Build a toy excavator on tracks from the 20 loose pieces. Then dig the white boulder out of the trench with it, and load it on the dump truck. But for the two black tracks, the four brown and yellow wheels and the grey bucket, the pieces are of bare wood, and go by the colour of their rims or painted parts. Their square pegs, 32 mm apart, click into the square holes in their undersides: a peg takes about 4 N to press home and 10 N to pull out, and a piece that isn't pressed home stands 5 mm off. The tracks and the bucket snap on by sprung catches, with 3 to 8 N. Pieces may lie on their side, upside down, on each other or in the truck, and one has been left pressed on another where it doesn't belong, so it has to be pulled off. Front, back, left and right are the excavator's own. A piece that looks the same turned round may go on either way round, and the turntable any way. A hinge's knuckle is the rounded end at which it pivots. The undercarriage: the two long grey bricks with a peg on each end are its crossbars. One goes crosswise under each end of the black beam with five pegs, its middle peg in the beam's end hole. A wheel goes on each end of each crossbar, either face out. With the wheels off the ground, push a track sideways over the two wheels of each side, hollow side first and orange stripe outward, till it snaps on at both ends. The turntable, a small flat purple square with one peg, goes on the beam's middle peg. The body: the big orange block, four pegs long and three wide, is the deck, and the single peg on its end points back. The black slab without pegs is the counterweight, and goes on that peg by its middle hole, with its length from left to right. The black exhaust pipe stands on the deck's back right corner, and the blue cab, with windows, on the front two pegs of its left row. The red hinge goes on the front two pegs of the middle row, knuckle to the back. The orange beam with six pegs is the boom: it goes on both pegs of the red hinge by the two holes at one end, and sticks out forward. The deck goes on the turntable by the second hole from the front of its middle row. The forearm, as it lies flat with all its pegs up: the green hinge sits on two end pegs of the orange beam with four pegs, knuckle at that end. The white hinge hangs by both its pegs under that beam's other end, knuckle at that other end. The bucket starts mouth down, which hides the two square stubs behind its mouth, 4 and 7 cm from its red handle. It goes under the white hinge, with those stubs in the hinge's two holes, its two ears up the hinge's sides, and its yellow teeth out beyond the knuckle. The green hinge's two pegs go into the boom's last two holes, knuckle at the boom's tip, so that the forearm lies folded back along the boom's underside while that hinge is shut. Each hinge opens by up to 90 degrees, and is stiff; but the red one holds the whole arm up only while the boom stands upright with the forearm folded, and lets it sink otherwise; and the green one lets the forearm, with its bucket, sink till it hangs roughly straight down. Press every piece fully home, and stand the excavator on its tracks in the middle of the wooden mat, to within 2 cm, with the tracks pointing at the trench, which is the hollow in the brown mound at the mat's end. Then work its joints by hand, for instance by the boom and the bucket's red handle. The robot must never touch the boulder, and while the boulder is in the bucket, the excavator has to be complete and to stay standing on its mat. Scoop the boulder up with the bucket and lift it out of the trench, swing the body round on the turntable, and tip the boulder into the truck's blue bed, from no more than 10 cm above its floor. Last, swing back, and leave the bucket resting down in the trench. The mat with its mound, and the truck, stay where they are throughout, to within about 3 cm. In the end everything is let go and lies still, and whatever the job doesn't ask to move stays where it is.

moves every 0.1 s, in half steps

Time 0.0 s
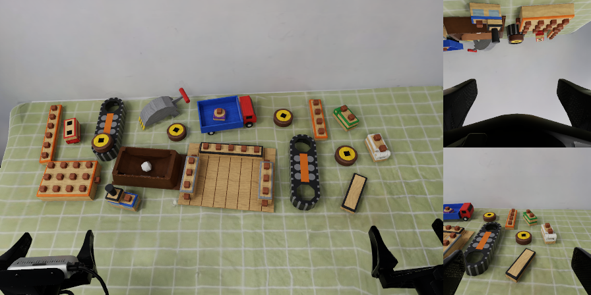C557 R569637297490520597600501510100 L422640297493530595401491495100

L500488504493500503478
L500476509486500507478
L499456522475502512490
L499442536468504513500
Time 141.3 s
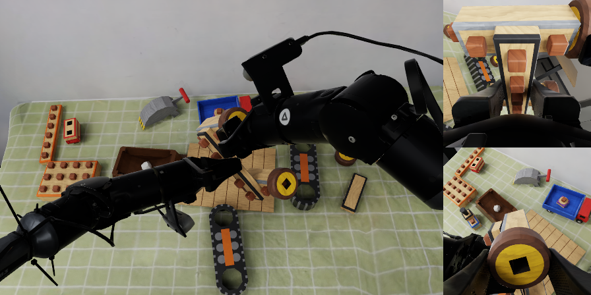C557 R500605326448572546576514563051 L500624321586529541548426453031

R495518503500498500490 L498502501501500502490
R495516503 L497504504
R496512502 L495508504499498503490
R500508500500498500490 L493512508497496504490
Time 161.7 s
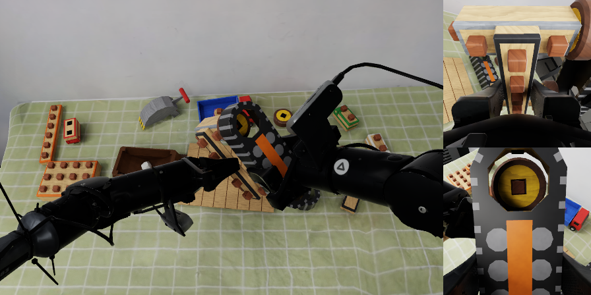C557 R512612317439560552565500576063 L499626322585531543550428453031

R504500500505494496490
R503500501503494496490
hold
hold
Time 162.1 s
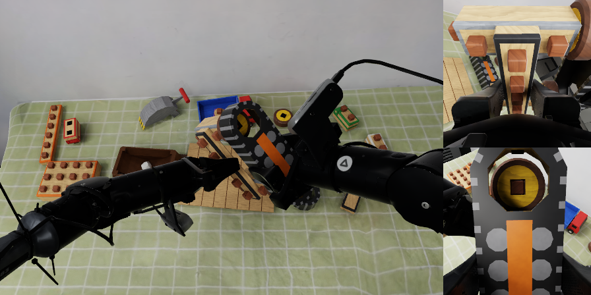C557 R512611317439560552563497578063 L499626322585531543550428453031

hold
hold
hold
hold
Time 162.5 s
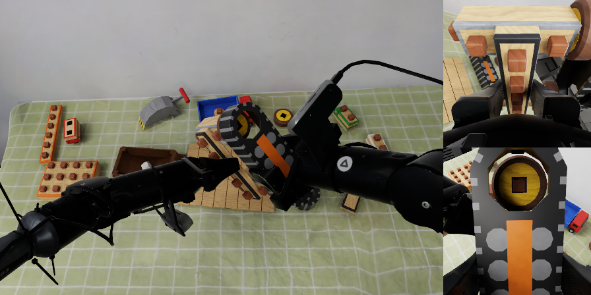C557 R512612317439561551562498578063 L499626322585531543550428453031

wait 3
R498498501499502503490
R499500498
R498502501
R496504502
R495508503
R494510505
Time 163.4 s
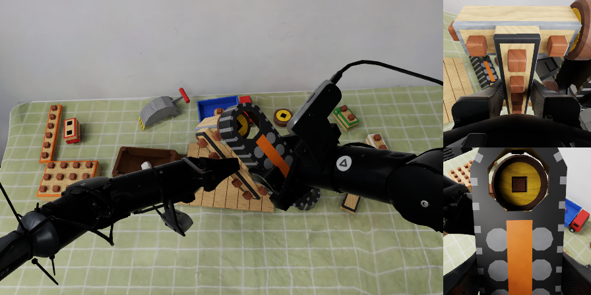C557 R512612317439561550562498578063 L499626322585531543550428453031

R494508505
R494510505
R495508504
R496506502
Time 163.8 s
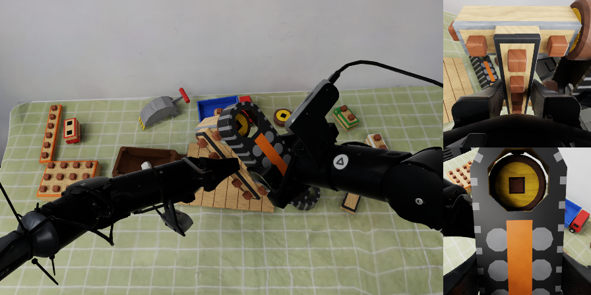C557 R511613318439561551563498578063 L499626322585531543550428453031

R498506501
R498504501
R498504501
R498504501
R498504501
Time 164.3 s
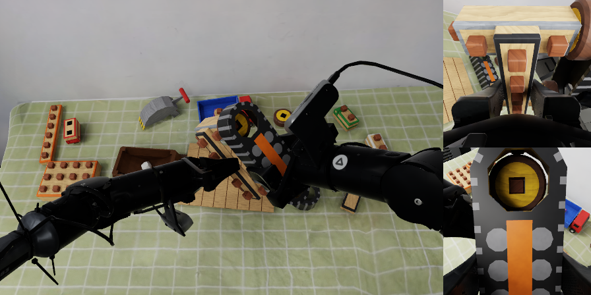C557 R511613318439560551563498578063 L499626322585531542550428453031

hold
hold
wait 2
R496506500499498498490 L503496496
R494512501498498496490 L506492493501504497490
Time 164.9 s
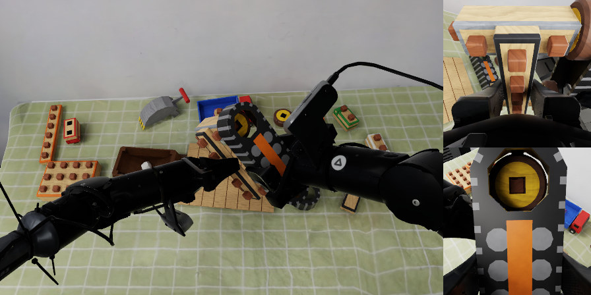C557 R511613318439560551563498577063 L499626322585532543550428453031

R491516504 L510486489502506495490
R489522505 L515478484503508492490
R487526506497498495490 L520466477507512490490
R487530506496498495490 L527458472507514488490
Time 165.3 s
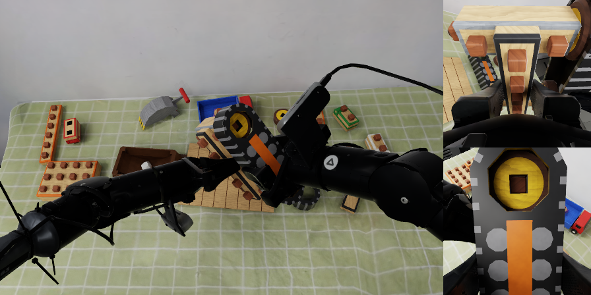C557 R509616319439561551563498578063 L499625321586530541549427452031

R490532507496498495490 L528450469508516485490
R492532506496498495490 L526448470510516484490
R493530503496498495490 L527448468510516484490
R496528500494498496490 L529448467510516484490
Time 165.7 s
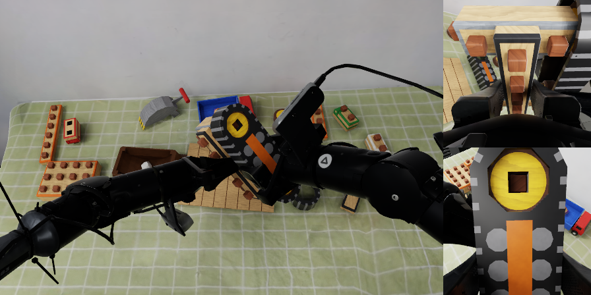C557 R508617321439561551563497578063 L499625322585531542549427452031

R496528497493500494490 L530448464510518484490
R496528497493500494490 L530448464510518484490
R498522496494498496490 L524460471507514488490
R498518496496498497490 L518472476505510491490
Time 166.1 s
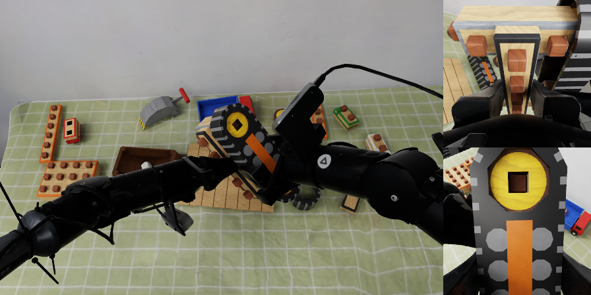C557 R508617321439561551563497578063 L499625322585531542550427452031

R498514496 L514478482504508494490
R498512496 L511484486502506495490
R498510496 L509488487503506496490
R498510496497500499490 L507492490501504497490
R498508496 L505494491
R500504496 L504498494500502500490
R502502495 L501502497501500502490
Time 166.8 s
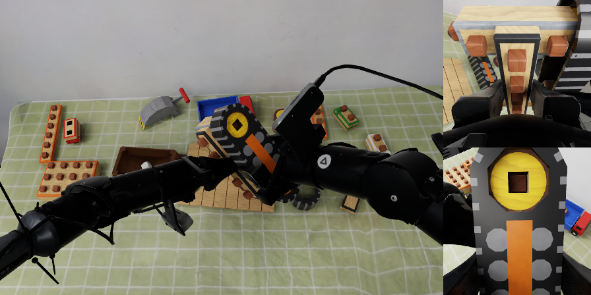C557 R508617321439560551563498578063 L499625322585531542550427452031

R504498494 L498504501499498503490
R504500494 L497504499
R504500494
R504500494
R504500494
R504500494 L497504499
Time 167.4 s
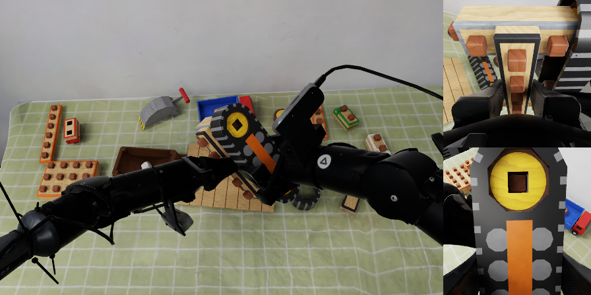C557 R508617321439561551563498577063 L499625322585531542550427453031

R504500494
R502498495
R502498495
R500496496
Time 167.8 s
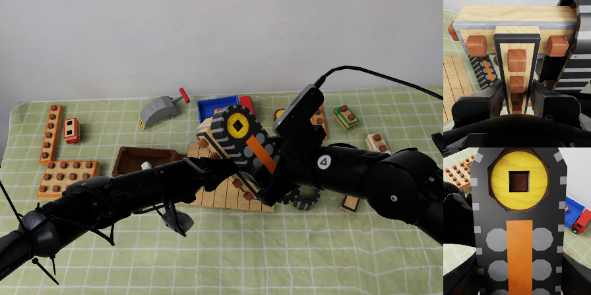C557 R509617320440561551563498577063 L499626322585532542550427453031

R501496497
R501496497
hold
hold
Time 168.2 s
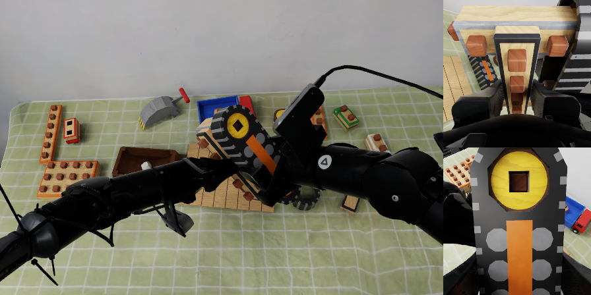C557 R509617320439562550563498578063 L499626321585531542550427453031

hold
hold
R500500500502500499516 L497512499493498499490
R500500500502500499516 L496520497483496497490
R511488490500500500511 L493534494469494495490
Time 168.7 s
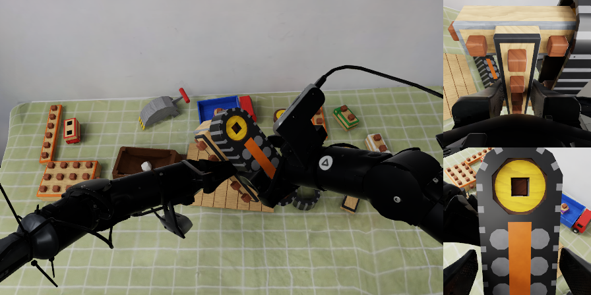C557 R509616319439562550563498578077 L498628321584534543552427457031

R520480482 L494540492457492489490
R534486493490506498500 L494544487451490485490
R547494511484514494500 L495546485449490486490
R546518538478520490500 L496542482451492485490
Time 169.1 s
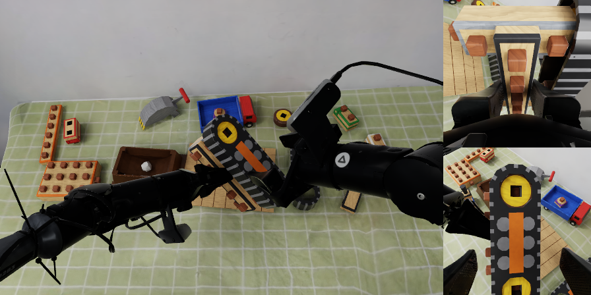C557 R514613318442565549565501576077 L495636321581542541553417479031

R540538557474524488500 L498536481455492484490
R528546555475522489500 L503524483465494486490
R532556558475522489500 L505522482465494486490
R535560561473524489500 L502524481463494486490
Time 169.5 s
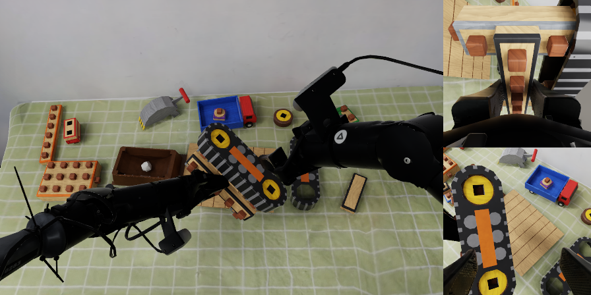C557 R519619326451574546574507567077 L493642319580546538550414499031

R532552554478520490500 L502522481467496487490
R538556553475522489500 L501524479465494486490
R543560555475524489500 L501524478463494486490
R541556549478522490500 L503520479465494487490
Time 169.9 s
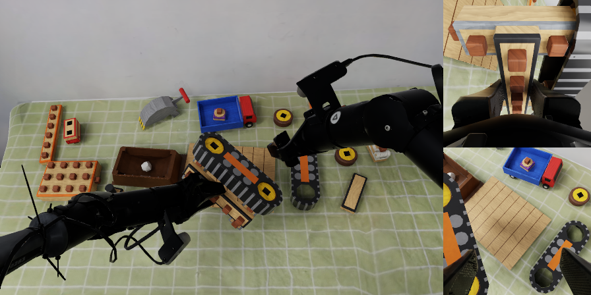C557 R525626334461582541582511556077 L491647317579550535548414516031

R544558548478524490500 L503520479465494487490
R549560548475526489500 L502522477463492486490
R544556543478524490500 L501520479466492485490
R550560541478524490500 L503518479465492486490
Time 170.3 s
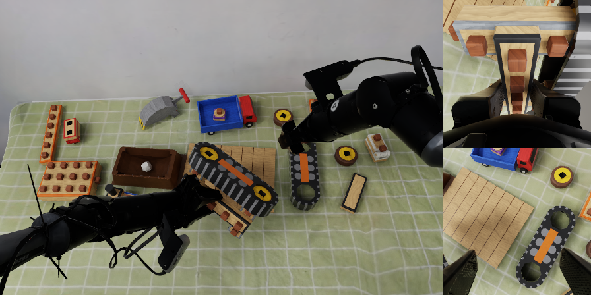C557 R531633340469588536588512545077 L490651315579553532544416531031

R554564541475526489500 L503518479465490486490
R552560535478524490500 L504512480467490487490
R555562534478526490500 L504512480465490486490
R559564532478526490500 L504512480465488486490
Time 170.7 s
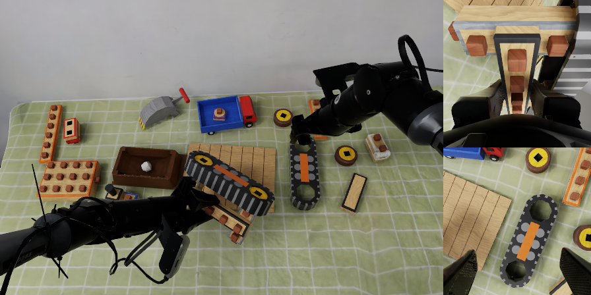C557 R540641347479593529595512530077 L489655313578556529538422549031

R556560529478524490500 L505512482467490487490
R560562525478524490500 L505510482467490487490
R564566523476526491500 L505508482465488486490
R560560520478524490500 L506506484466488485490
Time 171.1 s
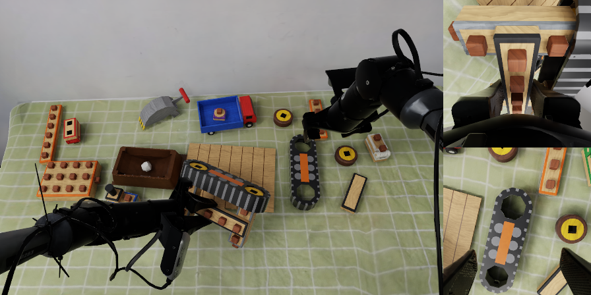C557 R549650351487597520598510515077 L487657312577558527530429564031

R563564517478526490500 L508506483466488485490
R567566515477526489500 L507504486466486485490
R563562512478526490500 L507502486469488486490
R568564508478526490500 L507502488468486484490
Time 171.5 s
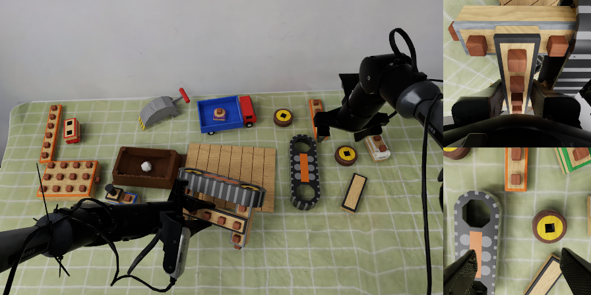C557 R559658354494599511600506500077 L487659312577559526521438576031

R571566505478526490500 L508502489466484485490
R566562504480524490500 L510500489468486484490
R545544501486516493500 L510496493466482483490
R522526499491508495500 L509496496463478482490
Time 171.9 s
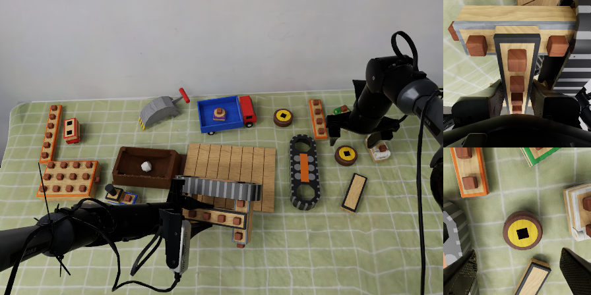C557 R567665355499600503599502489077 L486660311577559526510450586031

R508516498495504498500 L511494499460474481490
R505514497 L511492504460472481490
R505516497 L511488508460472481490
R505518497 L511484515461470478490
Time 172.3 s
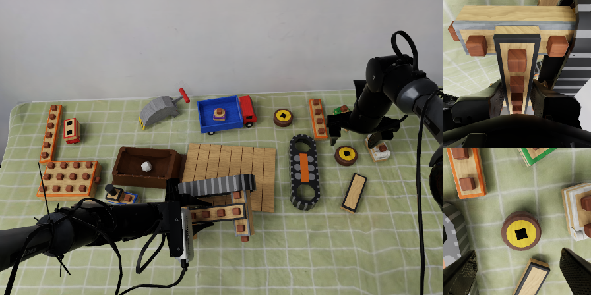C557 R568665355499600502599501488077 L486660312576559526492468595031

R505514497 L514476520463468478490
R504508498 L516474521466468478490
R504504498 L516468525467468476490
L519462526468468475490
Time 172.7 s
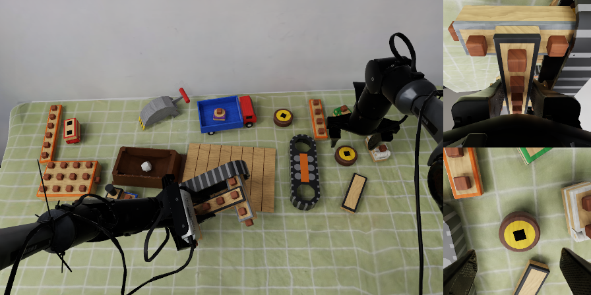C557 R568666355499600501599501487077 L486658316575558530471488595031

L522456527469468472490
L522452529471468471490
L523446531473468471490
L525444530473470471490
